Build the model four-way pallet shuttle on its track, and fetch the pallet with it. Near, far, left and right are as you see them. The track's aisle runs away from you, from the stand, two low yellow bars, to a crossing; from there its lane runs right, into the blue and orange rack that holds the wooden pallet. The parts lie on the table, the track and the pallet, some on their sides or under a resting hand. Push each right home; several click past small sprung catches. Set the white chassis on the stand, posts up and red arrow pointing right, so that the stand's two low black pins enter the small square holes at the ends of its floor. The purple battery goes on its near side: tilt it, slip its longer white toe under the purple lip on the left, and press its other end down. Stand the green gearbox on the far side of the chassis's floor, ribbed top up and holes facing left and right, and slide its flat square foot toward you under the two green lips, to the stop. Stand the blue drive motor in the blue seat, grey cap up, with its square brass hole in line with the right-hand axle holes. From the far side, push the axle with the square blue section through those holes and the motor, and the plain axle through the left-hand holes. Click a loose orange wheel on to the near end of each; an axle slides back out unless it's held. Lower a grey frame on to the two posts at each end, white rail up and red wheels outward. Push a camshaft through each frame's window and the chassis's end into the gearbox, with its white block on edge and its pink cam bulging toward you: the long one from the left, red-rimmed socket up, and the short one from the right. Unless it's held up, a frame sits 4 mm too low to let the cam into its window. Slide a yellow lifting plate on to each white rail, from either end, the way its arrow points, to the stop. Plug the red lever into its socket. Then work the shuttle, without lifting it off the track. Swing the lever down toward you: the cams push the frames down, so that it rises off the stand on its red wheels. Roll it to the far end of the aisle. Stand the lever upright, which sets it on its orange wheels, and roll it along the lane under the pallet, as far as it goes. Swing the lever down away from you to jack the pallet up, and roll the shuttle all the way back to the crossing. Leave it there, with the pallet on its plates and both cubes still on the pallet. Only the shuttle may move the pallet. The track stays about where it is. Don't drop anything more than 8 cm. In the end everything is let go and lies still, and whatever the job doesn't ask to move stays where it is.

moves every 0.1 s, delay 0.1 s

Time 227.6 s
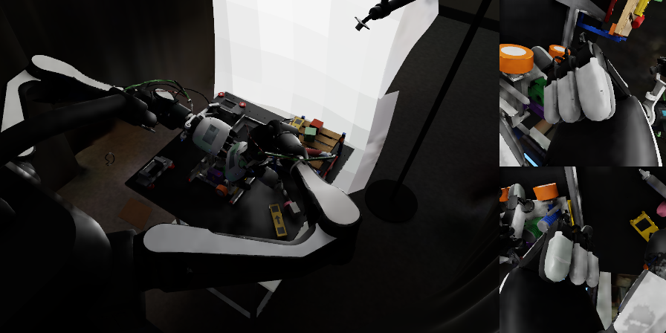C550 R508714409530589467582458462079 L480722445505599485582488445033

R503501490508514496500 L500500499499501500516
R504502486510516495496 L503498504497501503513
R506502486511517496500 L507497511495501506508
R507501486511517498493 L512495517496501506507
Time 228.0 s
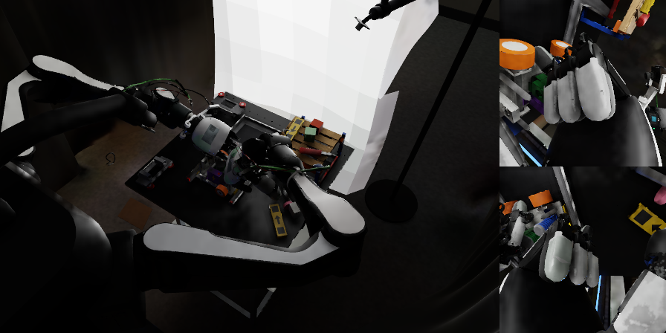C550 R508715404527591469570459441079 L480722445499598479582489444038

R507501486512516499494 L513496517495501507506
R507501485512516501490 L510498512493502510505
R507501484513515503492 L509500509491503512505
R509501482512513506489 L510500506490503512500
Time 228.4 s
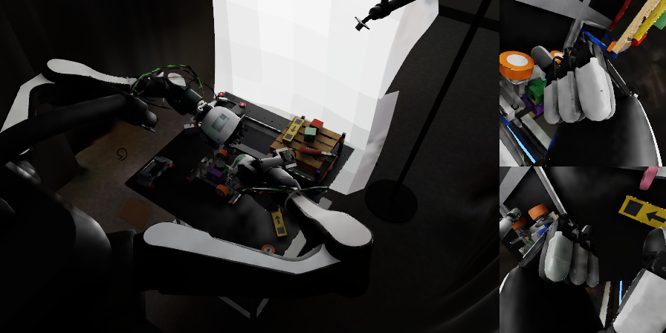C550 R509716399517596478555472421070 L482721450485593468583495444039

R510501480512511507491 L510501505489503513500
R509501482508510508492 L508501502493503509471
R506501485505508505495 L507501499497502504470
R504500492504503503500 L504501496498501502480
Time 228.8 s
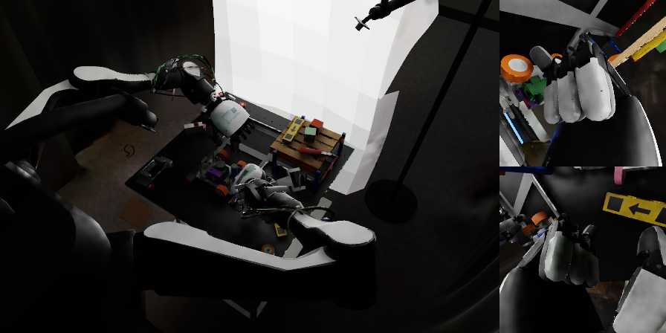C550 R511717393507599487546486412061 L483722452472587459582500443021

R503499497501498503500 L503501498499501501492
R506498497502496503495 L502500500
R508498496503495503495
R511500488502493508490
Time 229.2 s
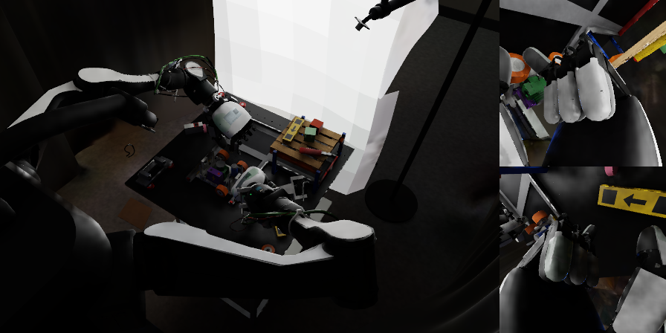C550 R510718391497599488545491411059 L483722451471586458582500442014

R512501481501490512491
R514501480499488511493
R512502482496488513500
R509502485494487513500
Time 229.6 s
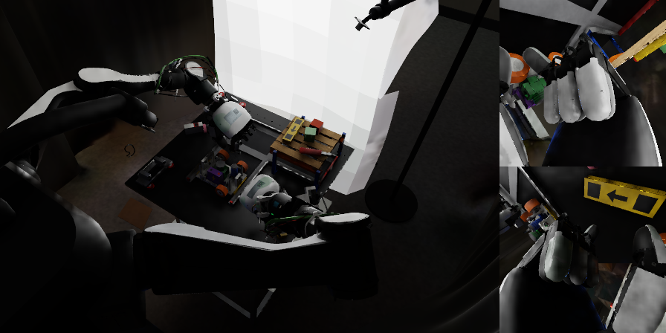C550 R512719383479596484557498418051 L484722451471586458581500442014

R508503487493486512500
R505503488491486511500
R502504489490486511500
R502503492490486510500
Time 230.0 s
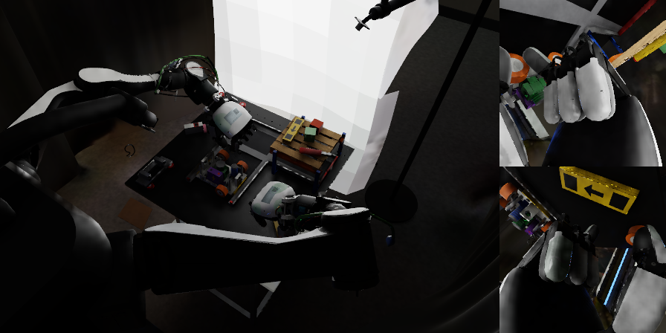C550 R515720377468588466569498428051 L484722451471586458582500442014

R501503492489487509500
R500503497494490506500
R498503498494491505500
R498502495491492505500
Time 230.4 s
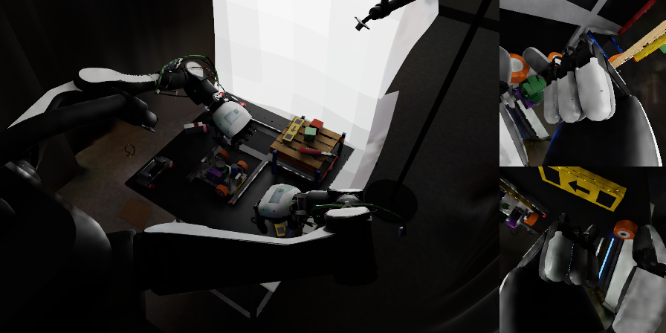C550 R516720374464580451578497438051 L484722451471586458582500442014

R499502496492492504500
R500502496491491504500
R499502496490490505500
R499503497491491504500
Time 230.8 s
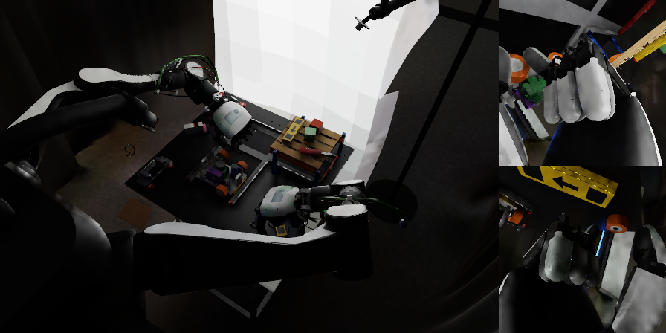C550 R517721371466570437584493447051 L484722451471586458582500442014

R497502499495494503500
R497501501499497501500
R498500501
hold
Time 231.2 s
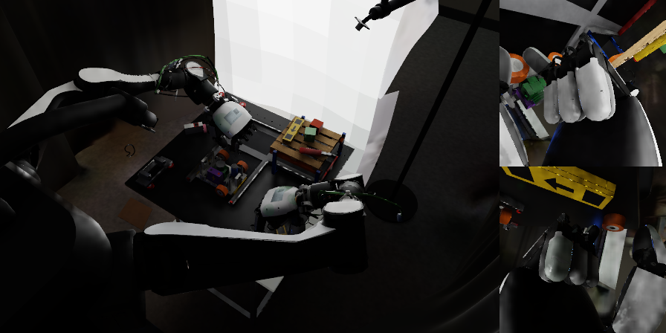C550 R516721371468566432587492451051 L484722451471586458582500442014

hold
R497501500500500501495
R494502499500500501495
R494502499
R493502498
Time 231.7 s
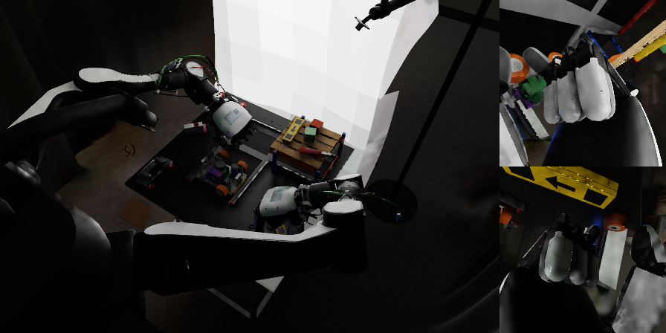C550 R515722371468566432587493451047 L484722451471586458582500442014

R493503498
R495502498
R497503497
R497504497
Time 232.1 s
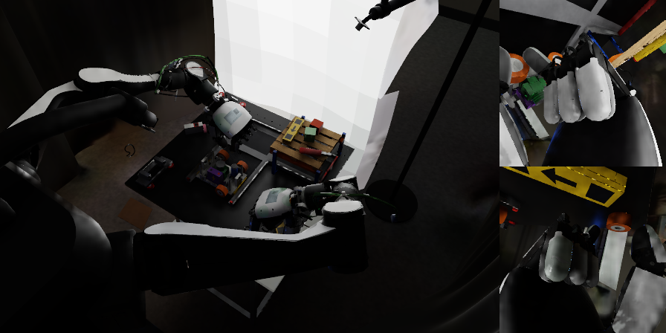C550 R512723370468566432587493452047 L484722451471586458582500442014

R497503497
R498504496
R499505496
R500504496
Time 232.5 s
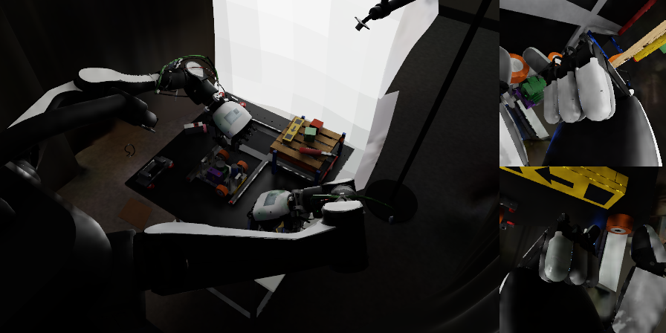C550 R511724369468566432587493452047 L484722451471586458582500442014

R500505497
R499507498
R500506498
R499503499
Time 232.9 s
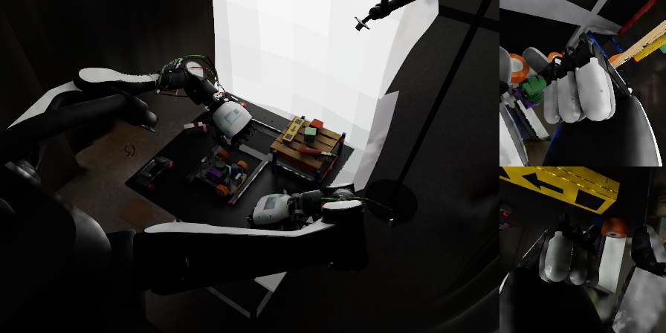C550 R511726368468566432587493452047 L484722451471586458582500442014

hold
hold
hold
R500501500500500500460
R500501500500500500460
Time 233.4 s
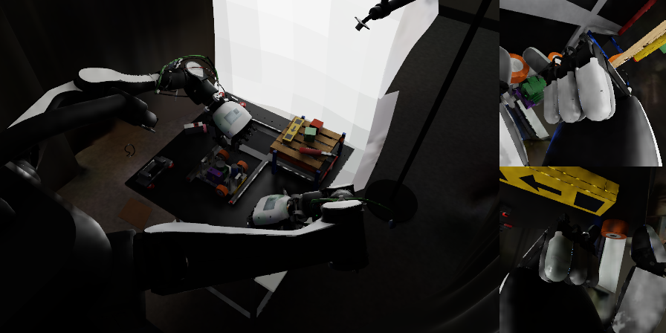C550 R511726368467566432587493451033 L484722451471586458582500442014

R500501500499500500469
R500500500499500500471
R500500501500500500471
R500501500500499499471
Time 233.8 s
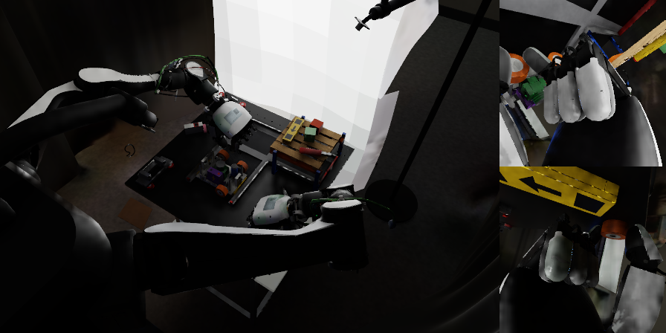C550 R511726368467565432587493451032 L484722451471586458582500442014

hold
hold
hold
hold
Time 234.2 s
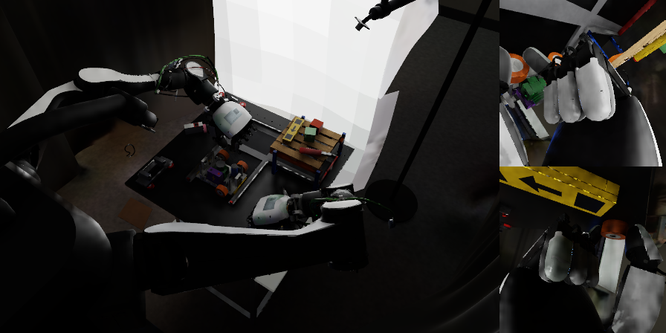C550 R511726368468566432587493452032 L484722451471586458582500442014

R501488501
R501475501
R501479501
R502489499
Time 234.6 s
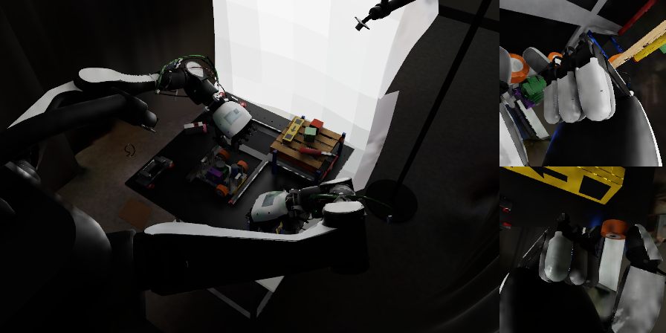C550 R511721369469566432588492452032 L484722451471586458582500442014

R501497498
R500498499
R500498499
R500498499
R499498499
R500498499
R500498499
R500498499
R500498499
R499498499
hold
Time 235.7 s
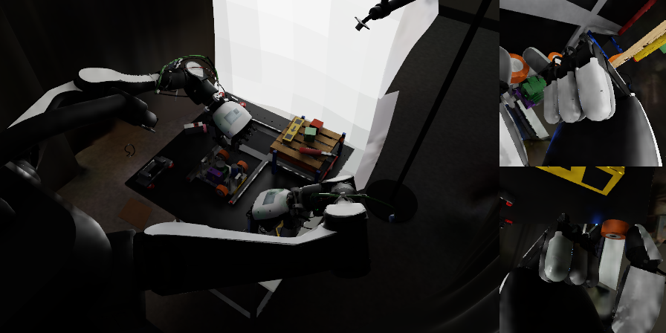C550 R511721368469566432587492452032 L484722451471586458582500442014

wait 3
R495489505507500497490
R490479510514500493490
R487475513517500491490
R489478512518501490490
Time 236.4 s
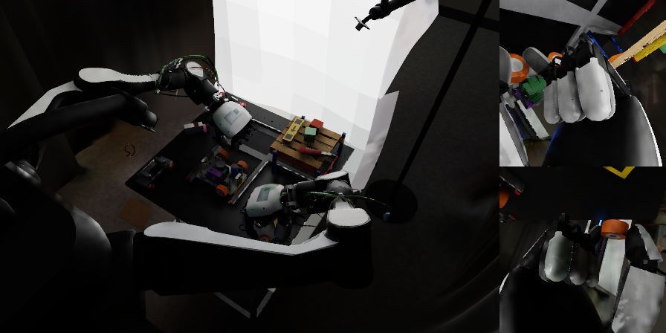C550 R507715371474576441587493452032 L484722451471586458582500442014

R490483513517501489490
R489486513517501489490
R487490515517501488490
R485492515516501488490
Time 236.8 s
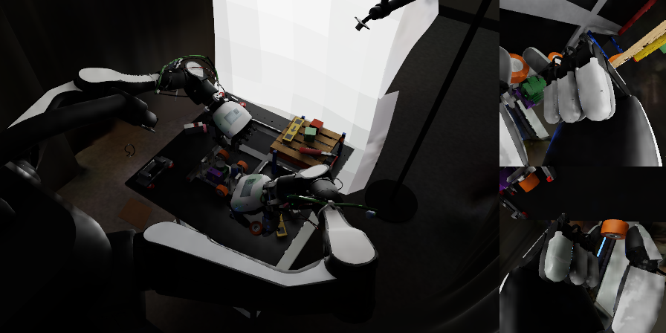C550 R502710377486591460586491450032 L484722451471586458582500442014

R484494516516500488490
R483496517516499488490
R481498517516498488490
R479498517516497488490
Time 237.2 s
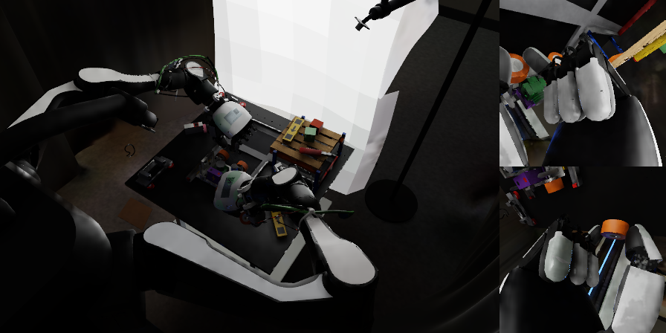C550 R496709384503598481585488448032 L484722451471586458582500442014

R476499517516497489490
R475500518516497489490
R473501519516497491490
R471500521517496492490
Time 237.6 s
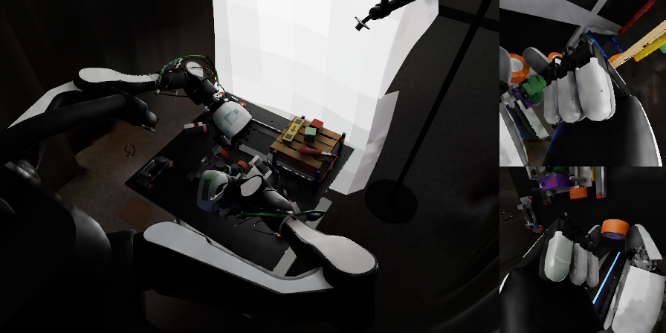C550 R489708391519598503584486448032 L484722451471586458582500442014

R470502520516497494490
R469502521517496496490
R468503523518497498490
R467503525520497499490
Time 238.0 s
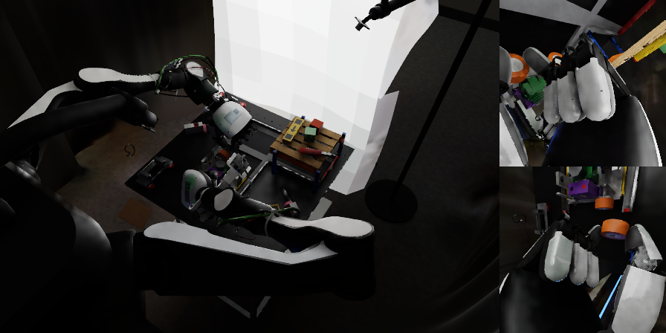C550 R480709399526593524583491446032 L484722451471586458582500442014

R466505526521498500490
R466509525519501504490
R469515522516502505490
R472517518513502505490
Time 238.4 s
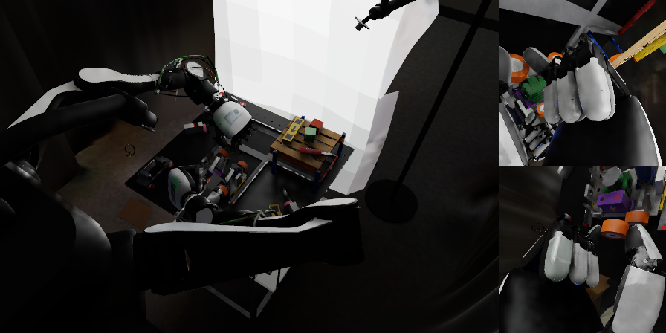C550 R471711409527583548583505444032 L484722451471586458582500442014

R476517514510502504490
R481512510507501503490
R485510508505501502490
R489509507505501502490
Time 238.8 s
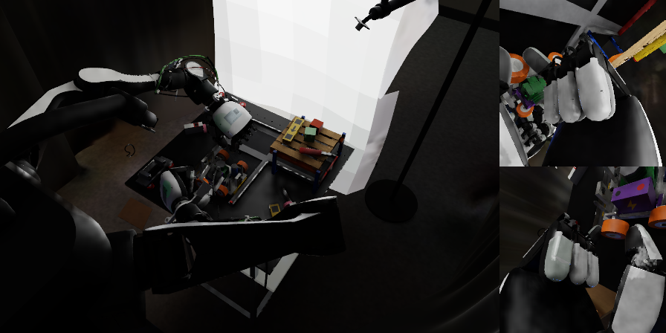C550 R465716413527579556581513443032 L484722451471586458582500442014

R492509506504502502490
R493508504503501501490
R493507504503501501490
R493506504503501501490
